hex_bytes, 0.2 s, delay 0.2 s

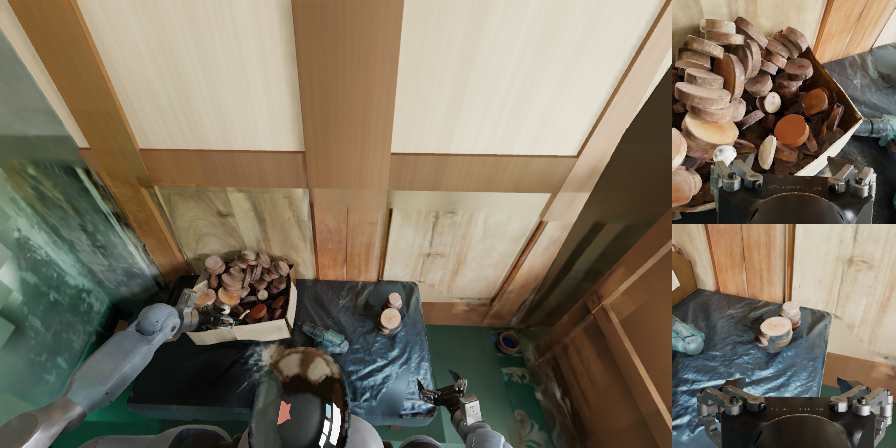R 290 1117 391, -18 57 80, 97 -3 25, 104. L -365 1097 584, 41 78 47, 84 -12 -53, 85. Camera 1296, -1 74 68, 100 1 0

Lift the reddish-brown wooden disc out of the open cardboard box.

80080080080080080000088C7DD9286B469A8592F8
